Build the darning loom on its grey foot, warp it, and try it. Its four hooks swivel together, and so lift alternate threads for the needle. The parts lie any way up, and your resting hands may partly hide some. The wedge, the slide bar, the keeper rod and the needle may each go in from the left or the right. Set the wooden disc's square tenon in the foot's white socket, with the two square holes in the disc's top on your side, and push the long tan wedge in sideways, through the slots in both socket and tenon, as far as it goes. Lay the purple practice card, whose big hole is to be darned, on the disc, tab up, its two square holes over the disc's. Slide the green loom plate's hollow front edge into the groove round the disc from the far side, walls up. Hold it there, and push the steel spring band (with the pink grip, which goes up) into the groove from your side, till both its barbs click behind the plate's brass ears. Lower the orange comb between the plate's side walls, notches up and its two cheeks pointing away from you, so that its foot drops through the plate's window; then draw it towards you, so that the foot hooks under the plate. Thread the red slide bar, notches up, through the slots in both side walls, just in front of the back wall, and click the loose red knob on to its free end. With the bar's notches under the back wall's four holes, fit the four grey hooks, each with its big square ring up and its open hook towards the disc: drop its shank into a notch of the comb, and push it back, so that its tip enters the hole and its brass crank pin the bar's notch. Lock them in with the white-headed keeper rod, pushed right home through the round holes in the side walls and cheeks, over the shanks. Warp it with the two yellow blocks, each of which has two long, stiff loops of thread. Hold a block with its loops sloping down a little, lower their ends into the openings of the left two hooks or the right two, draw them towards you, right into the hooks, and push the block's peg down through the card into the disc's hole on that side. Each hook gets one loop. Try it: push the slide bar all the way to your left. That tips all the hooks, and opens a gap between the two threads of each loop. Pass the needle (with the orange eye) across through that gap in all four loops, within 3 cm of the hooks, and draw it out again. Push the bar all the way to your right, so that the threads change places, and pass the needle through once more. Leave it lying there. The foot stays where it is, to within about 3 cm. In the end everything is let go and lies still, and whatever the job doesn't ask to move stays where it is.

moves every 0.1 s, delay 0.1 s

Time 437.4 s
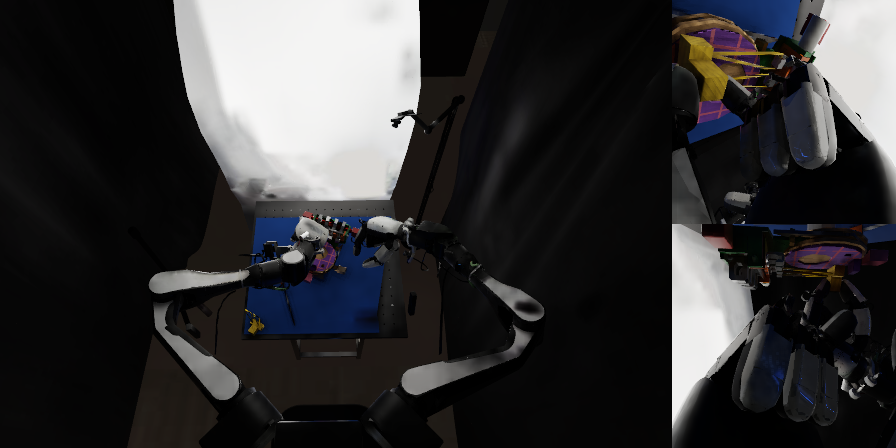C558 R516759382418519446553493416027 L477772390527596489537501593016

L498504498
L499502498
hold
hold
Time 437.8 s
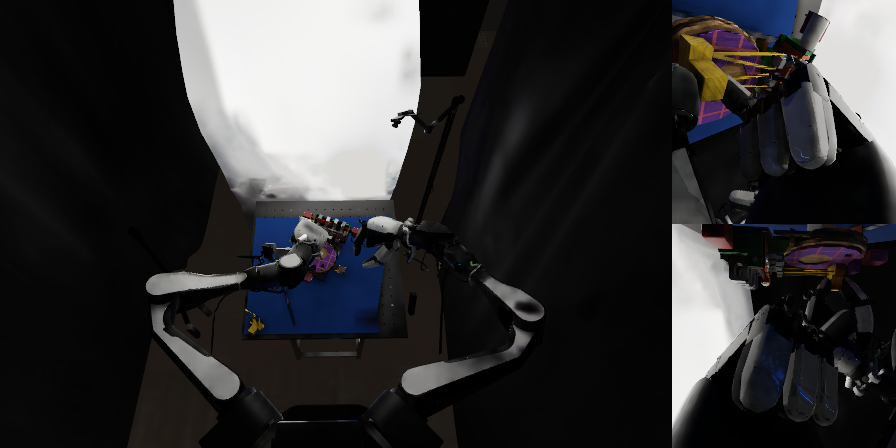C558 R516759382418519446553493416027 L476773390527596489538499592016

hold
L500501499499500500522
L500501499499500500522
L500501499499499500517
L500500501500500500510
